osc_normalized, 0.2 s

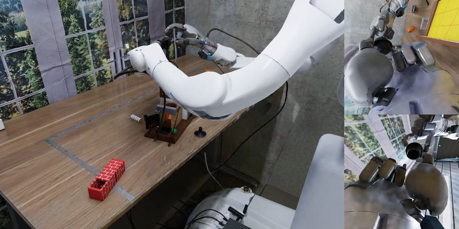R 595 -48 299, 25 95 -19, -90 16 -41, 59, tips -76 -126 231, -76 -199 231, -38 -144 129, -10 -143 128, 2 -156 117. L 596 0 285, -24 -95 20, 57 -30 -77, 55, tips -71 132 224, -71 200 225, -30 148 125, -9 148 127, 6 160 114. Camera -58 863 550, 51 -71 -48, -81 -58 0

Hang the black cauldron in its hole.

[0.011, 0.035, -0.029, 0.012, 0.006, -0.005, -0.23, 0.000, 0.000, 0.000, 0.000, 0.000, 0.000, 0.000, 0.000, 0.000, 0.000, 0.000, 0.000, 0.000, 0.000, 0.000, -0.002, -0.001, -0.002, 0.000, 0.000, 0.000, 0.16, 0.000, 0.000, 0.000, 0.000, 0.000, 0.000, 0.000, 0.000, 0.000, 0.000, 0.000, 0.000, 0.000, 0.000, 0.000]
